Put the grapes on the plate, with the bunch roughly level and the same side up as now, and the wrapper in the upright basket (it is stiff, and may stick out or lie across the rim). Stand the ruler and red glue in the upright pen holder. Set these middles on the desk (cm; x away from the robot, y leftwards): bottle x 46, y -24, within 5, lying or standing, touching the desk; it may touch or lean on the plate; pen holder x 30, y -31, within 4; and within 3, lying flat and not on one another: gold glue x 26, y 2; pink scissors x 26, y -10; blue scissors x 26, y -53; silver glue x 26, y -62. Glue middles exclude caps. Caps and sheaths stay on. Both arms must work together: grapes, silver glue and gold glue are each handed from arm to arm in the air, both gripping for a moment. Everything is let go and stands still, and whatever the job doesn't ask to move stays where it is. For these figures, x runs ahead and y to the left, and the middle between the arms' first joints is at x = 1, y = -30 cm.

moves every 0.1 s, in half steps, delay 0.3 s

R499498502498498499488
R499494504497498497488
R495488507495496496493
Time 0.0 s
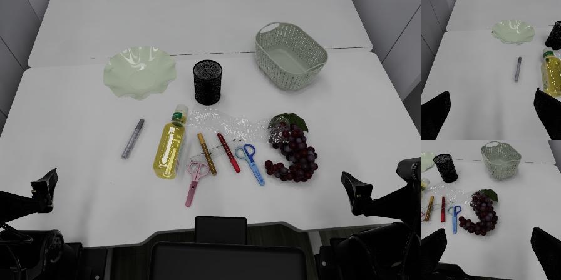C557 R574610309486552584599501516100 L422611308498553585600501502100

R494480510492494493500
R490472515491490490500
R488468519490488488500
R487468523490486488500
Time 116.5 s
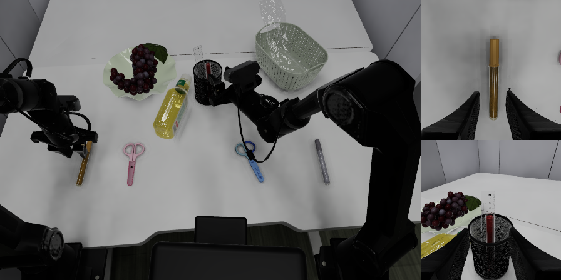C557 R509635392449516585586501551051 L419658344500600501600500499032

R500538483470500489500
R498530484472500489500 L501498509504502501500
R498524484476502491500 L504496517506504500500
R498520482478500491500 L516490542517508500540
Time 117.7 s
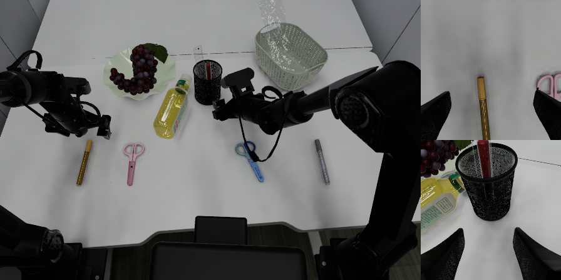C557 R514652384458558570588507547057 L426653358501598521600501490099

R500508478483500494500 L559476570530514494500
R502508477481502493500 L564476567530514494500
R503508475482502491500 L567474566530514494500
R498500482487500495500 L548484548521508495500
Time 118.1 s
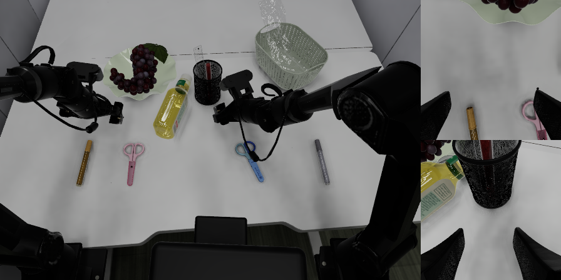C557 R515655380461566564588507546057 L433650369504593536599502483099

R499500480487500495500 L549484545521510495500
R502500479485500494500 L559482546522510493500
R503502475484500492500 L571478551526514493500
R505504470482500491500 L577476551527514491500
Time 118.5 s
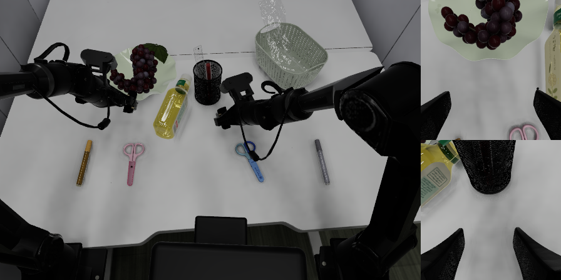C557 R516657377465574558589508544057 L442646378510587549597502477099

R506504468482500491500 L582476549528514489500
R505502470482500491500 L578478543527514491500
R508500469482502491500 L582480538525514490500
R509500465480502490500 L587482535525516490500
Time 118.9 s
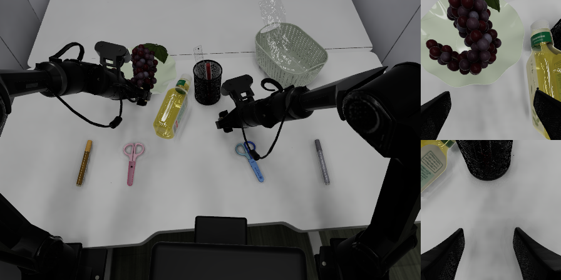C557 R518659373469580551590507543057 L452643385516580558595502470099

R508498467482502491500 L581484529523514490500
R509498465480500490500 L585486524523514490500
R510498463480502490500 L588488521523516490500
R507496466482502491500 L582490516521514491500
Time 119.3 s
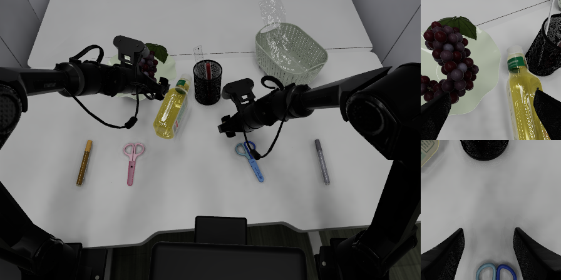C557 R521660368475587543591507540057 L465640391525571566593502463099

R508494462480502490500 L584494511521514489500
R511492461480502490500 L587498508520514488500
R510492463482502491500 L581498505517514489500
R514492458478502490500 L577500501516512491500
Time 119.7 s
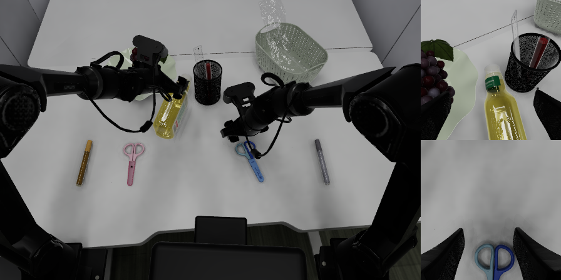C557 R524661363481592534592505539057 L477639394534562571589502455099

R516490453477502487500 L572502497514512490500
R521486446473504486500 L552500498512508492500
R520484448475504486500 L532498501508504495500
R514486458480504490500 L516496502506502496500
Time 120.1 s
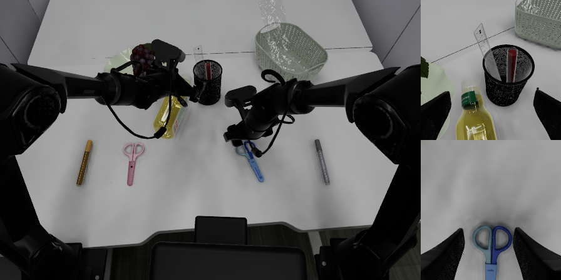C557 R527661358487596524593503538057 L490640394542554573586502449099

R510486463484502492500 L511498504
R506486468486502492500 L509498504
R504486472487502495500 L510500502
R504486474489502496500 L508498501
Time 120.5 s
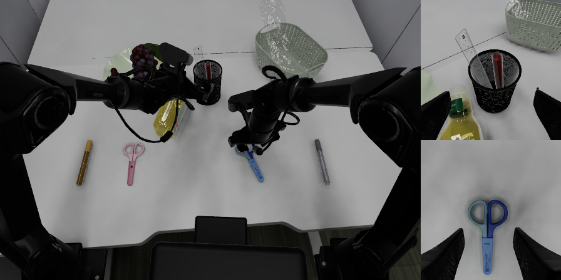C557 R531660351495599513593500536057 L494640394545551573585502447099

R502486477491502496500 L508498501
R502486479491502496500 L506498502
R502486479491500496500 L502500501
R502486479491500496500
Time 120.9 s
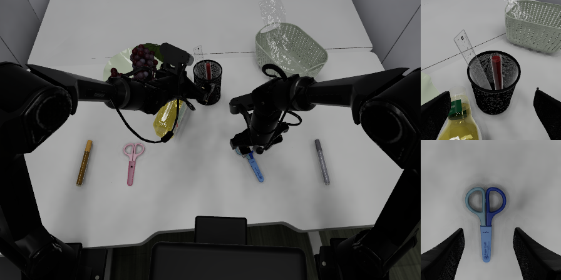C557 R532659348498600507594499535057 L494640394546550574584502446099

R498488484494500498500
R496490488
R493490491
R495490492
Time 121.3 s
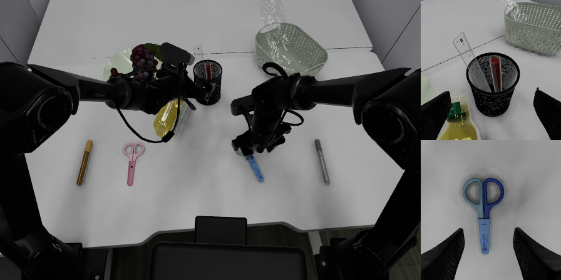C557 R534658346501600504594498534057 L495640394546549574584502446099

R495492492
R495492492
R495494492
R495494496
R498496499
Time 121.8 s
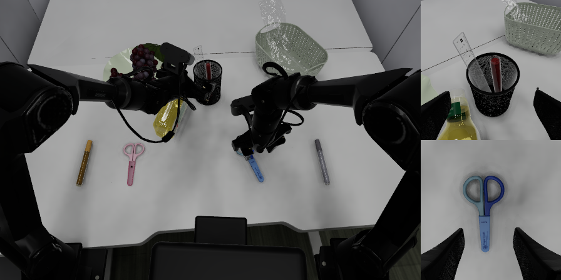C557 R534657345501600503594498534057 L495640394546549574584502446099

hold
hold
hold
R499508502498500499480 L503504503
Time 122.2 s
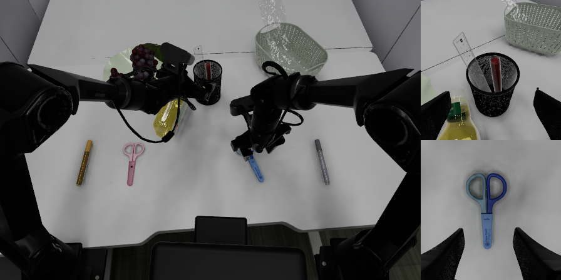C557 R533657344501600502594498534057 L495640394546549574584502446099

R497514501498500499480 L505506508
R494534504500500500489 L515512523
R494554504 L525514535
R494562504 L530516544
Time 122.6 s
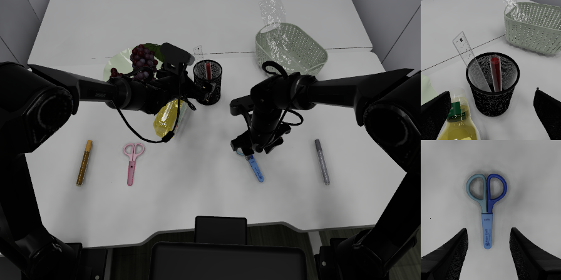C557 R533656345501600503594498534044 L495640394546550574584502446099

R497564501 L532520544
R499552497 L530524544
R501540496 L527524540
R502526494 L519518533
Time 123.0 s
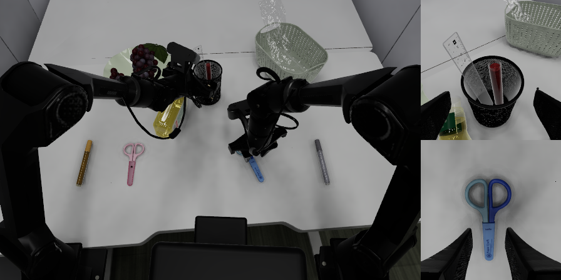C557 R532663346501600502594498534038 L499644399546549574584502446099

R502518494 L514512525
R502514494 L509506516
R502512494 L503500508
R505512493 L500498504
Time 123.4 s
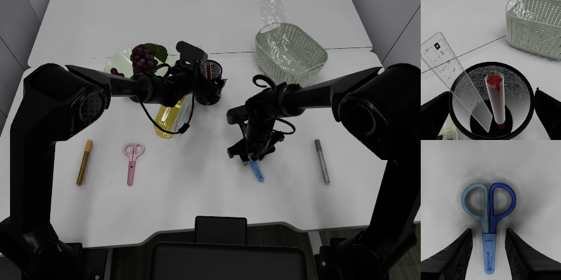C557 R532667346501600503594498534038 L503648405546549574584502446099

R504512495 L500496504
R502510494498500499462 L500496504500500500460
R501506496498500499462 L501496503500500500460
R501504498498500499476 L499498502500500500460
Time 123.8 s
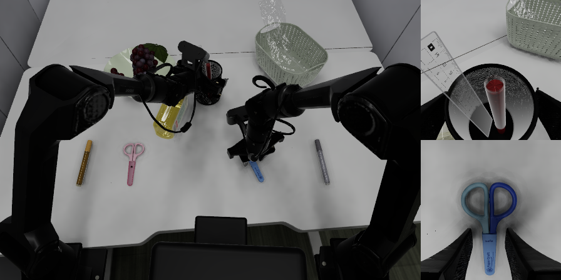C557 R532668345501600502594498534038 L504649406546549574584501446099

R501502498500500500484 L499498502500500500460
R501498498500500500484 L499496502500500500460
R501494498500500500484 L499494502500500500460
R501478498 L497482501
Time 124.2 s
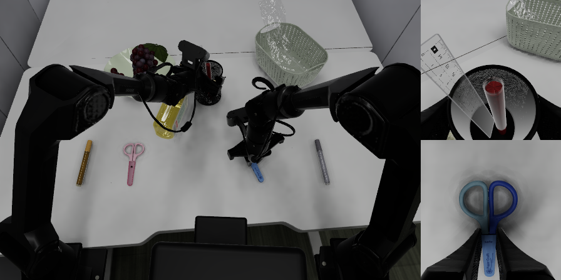C557 R532668345501600502594498534017 L504648407546549574584501446081

R501464498 L497470501
R501446498 L498464499
R500436500 L499454502
R499442504 L500456504
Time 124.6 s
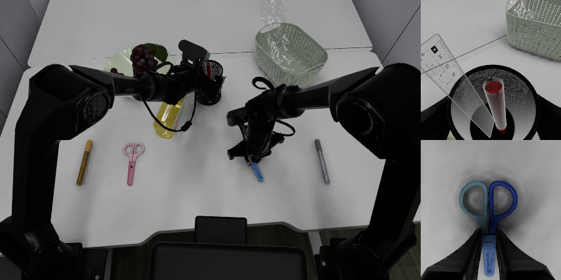C557 R532668345501600502594498534017 L504648407546550573584501446081

R498454506 L500462504505500498490
R498470506 L500470504505500498490
R498478506 L500474504505500498490
R498482506 L502474505506500496490
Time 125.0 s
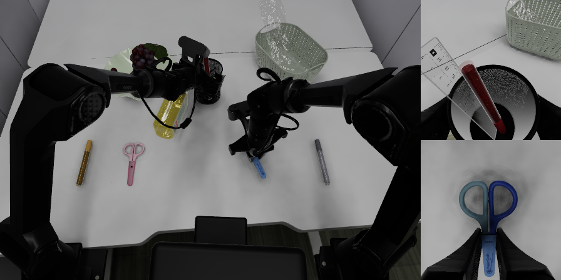C557 R532661344501600502594498534017 L504646406546552572584501446081

R498482506 L502474505506500496490
R497484507 L500476504506500496490
R497484507 L500482504
R498488506 L500490504
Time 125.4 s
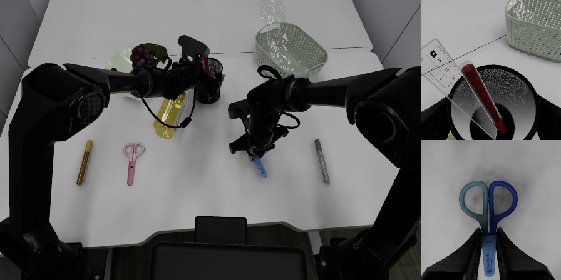C557 R532660344501600501594498534017 L504645406546552572584502446081

R499492504 L499496502
R499496502
hold
hold
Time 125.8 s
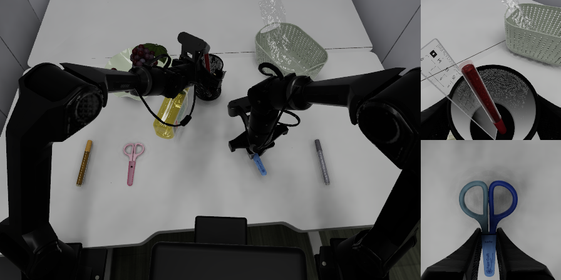C557 R532658345501600502594499534017 L504643407546550573584502446081

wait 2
R510502502500504500490 L501502492
R521502502500508500490 L504504484
R544506502500514500490 L508506467499504502490
R566510502498522499490 L515508450499508502490
R584514500498528499490 L519510432497510501490
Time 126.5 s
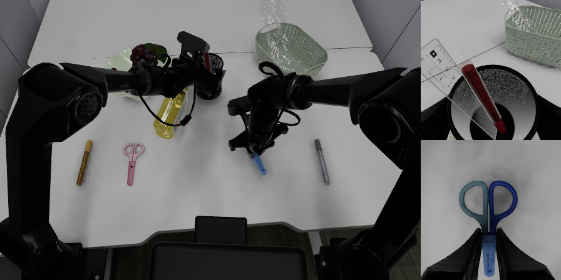C557 R532657345501600502594499534017 L504642407547549574584501446081

R588516499500532500490 L520510426497512501490
R567512498500524500490 L516508442497510501490
R562514494500524500490 L514508441499510502490
R566516491502524501490 L512510436499510502490
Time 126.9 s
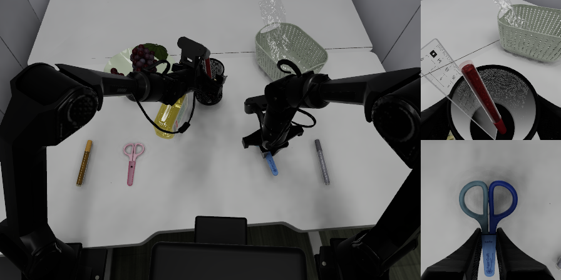C557 R542658345502600501597498522017 L505642400549549572583502444081

R564524488502524501490 L510512423499512502490
R556532489500520500490 L511512416497512501490
R533540493500512500490 L509512416499512502490
R517544496 L506512417499512502490
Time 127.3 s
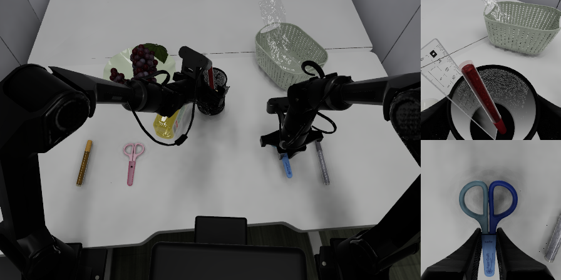C557 R553659344501600500600498508017 L506642390552549570580502440081

R508544497 L502512417499512502490
R507540494 L498512416497512501490
R507528494 L492514414497512501490
R507518494 L490514413497512501490
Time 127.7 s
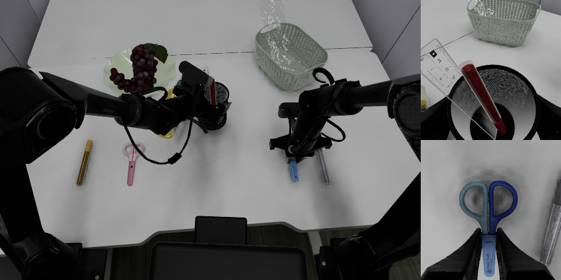C557 R557664344501600501600499501017 L507642377556549566575502434081

R507514494 L490516419497512501490
R505512493 L491518428499512502490
R505512493498500499515 L494528444499508502490
R505512493498500499515 L495536457499506502490
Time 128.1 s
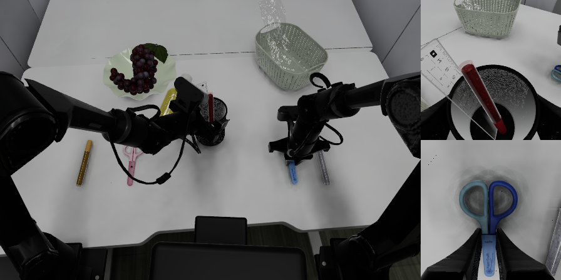C557 R557667344501600501600499501017 L505643365560549563571501430081

R505506493498500499512 L497536473
R504498495 L498536484
R503478499 L498532489496502505490
R503462499 L498528489496502505490
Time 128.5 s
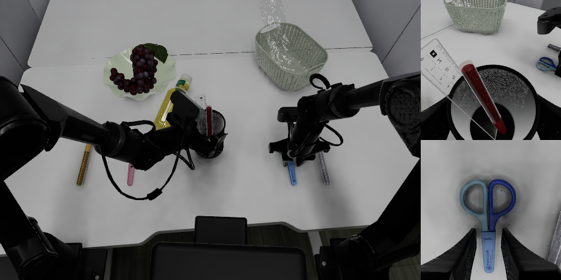C557 R558667343501600501600499501029 L505644357563548561568502427081

R501442498 L496524488496502505490
R500430500 L496524488496502505490
R499428502 L496524488496502505520
R499430502 L497522490496502505520
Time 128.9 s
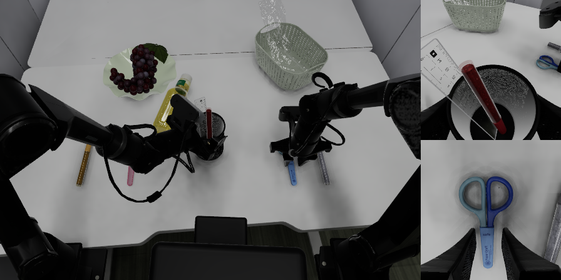C557 R558665343501600501600499501030 L504646357564548561568502427081

R500438500 L494516487496502505517
R500444500 L490510486
R500460500 L481500478
R500472500 L473488470
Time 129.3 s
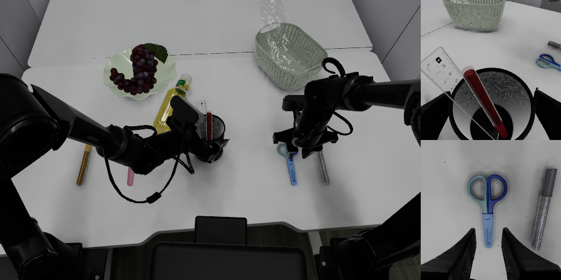C557 R558655343501600501600499501030 L504647356564548560568502427098

R500482500 L468478466
R499486502 L468480466
R499488504 L471484470
R499490504 L478492479
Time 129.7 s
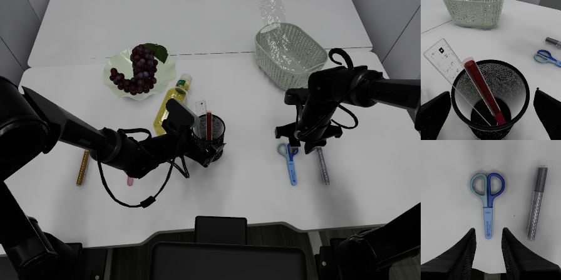C557 R558650343501600500600499501030 L501646353564549560568502426099

R499490504 L481494482
R499490504 L483496483
R499492502 L481496482
R500494500 L483498483
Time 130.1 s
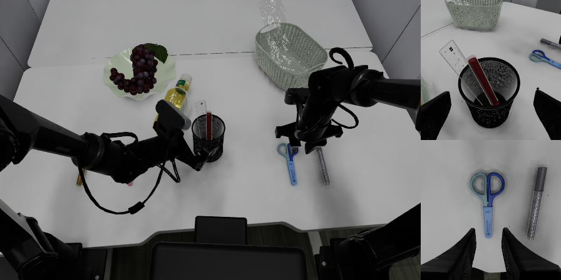C557 R558649343501600500600499501030 L498642349564548560567502426099

L484500485
L486500486
L486498486
L487500489
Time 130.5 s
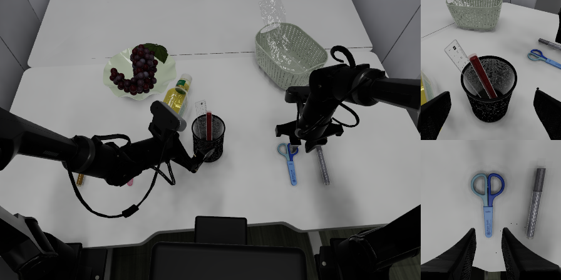C557 R558648343501600501600499501030 L496640347564548560567502426099

L490504492
L494506493
L495506496
L495506496
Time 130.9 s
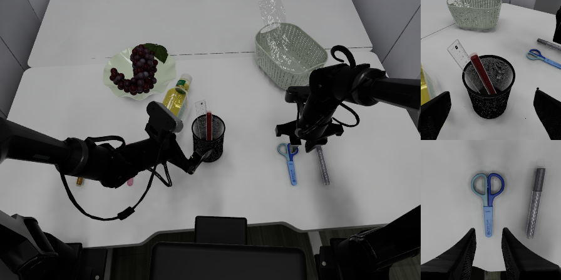C557 R558648343501600501600499501030 L494639346564548560567502426099

L495506496
L495506496
L496504499
hold
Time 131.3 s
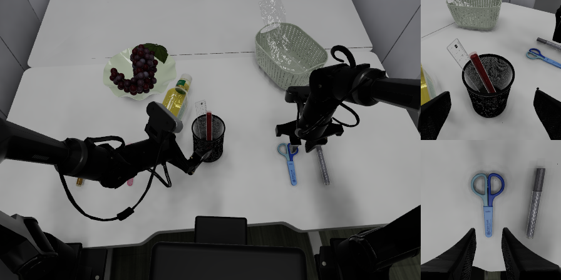C557 R558648343501600501600499501030 L494639345564549559567502426099

hold
hold
hold
hold
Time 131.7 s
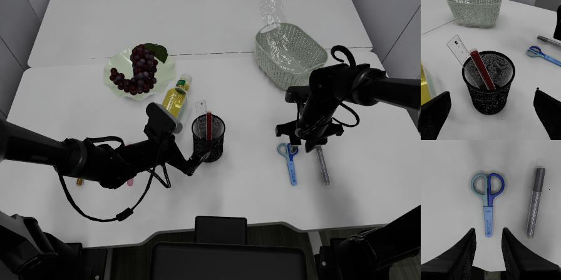C557 R558648343501600501600499501030 L493640345564550559567501426099

hold
hold
hold
hold
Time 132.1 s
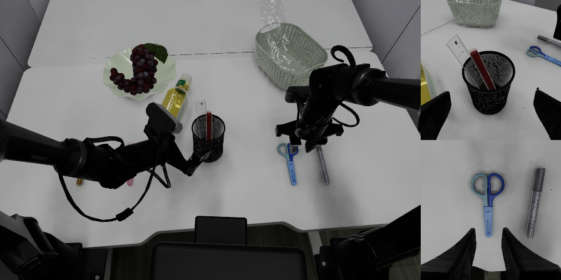C557 R558648343501600501600499501030 L493640345564550559567502426099

hold
hold
hold
hold
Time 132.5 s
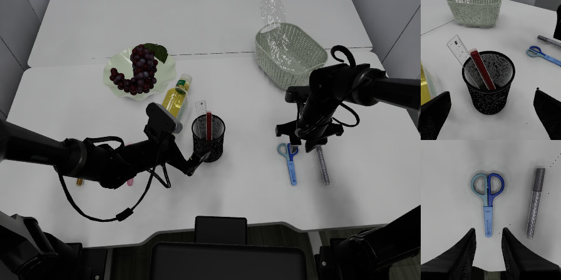C557 R558648343501600501600499501030 L493640345564550559567502426099

done
